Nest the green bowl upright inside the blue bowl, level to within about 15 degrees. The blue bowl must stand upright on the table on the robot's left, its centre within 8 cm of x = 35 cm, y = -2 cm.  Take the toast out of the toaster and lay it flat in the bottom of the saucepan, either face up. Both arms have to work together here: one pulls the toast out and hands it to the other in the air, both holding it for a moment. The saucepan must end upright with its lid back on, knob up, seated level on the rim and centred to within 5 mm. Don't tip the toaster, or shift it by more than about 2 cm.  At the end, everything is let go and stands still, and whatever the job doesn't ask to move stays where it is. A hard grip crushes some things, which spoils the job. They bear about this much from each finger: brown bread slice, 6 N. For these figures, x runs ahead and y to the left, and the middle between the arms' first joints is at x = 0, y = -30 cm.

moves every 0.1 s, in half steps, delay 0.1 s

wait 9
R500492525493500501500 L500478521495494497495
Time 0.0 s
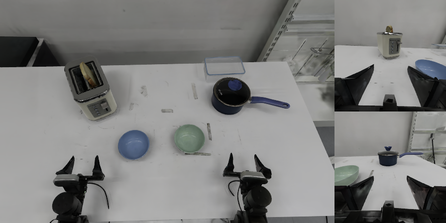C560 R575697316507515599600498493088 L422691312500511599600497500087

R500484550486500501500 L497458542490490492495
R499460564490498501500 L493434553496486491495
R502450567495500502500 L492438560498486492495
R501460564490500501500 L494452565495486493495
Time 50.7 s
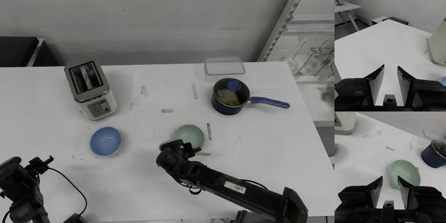C560 R509698326495565576593476527038 L378677302446557562575500566034

R490530526
R491530525
R491522516
R493518512
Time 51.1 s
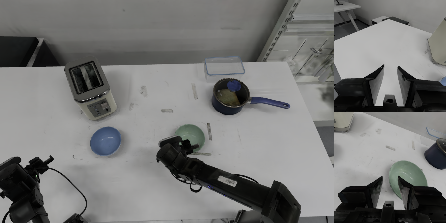C560 R508702331494565576593477527038 L378677302446557562575500566034

R494518511
R494518511
R495518509
R495516509
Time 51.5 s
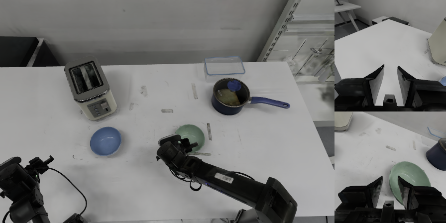C560 R508704333494565576593477527038 L378677302446557562575500566034

R494516511
R495514509
R496510503498498499463
R494506499500498500463
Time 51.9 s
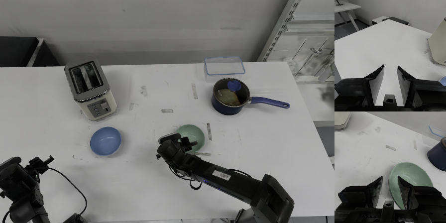C560 R508705334495565576593477527014 L378677302446557562575500566034

R495506497500498500477
R496504498
R496504498
R496504498
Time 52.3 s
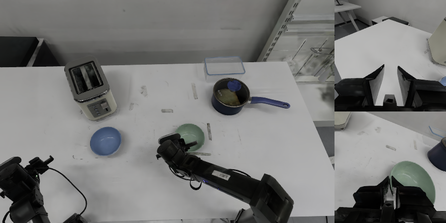C560 R508705334494565576593477527004 L378677302446557562575500566034

R496504498
R498504499
R498504499
hold
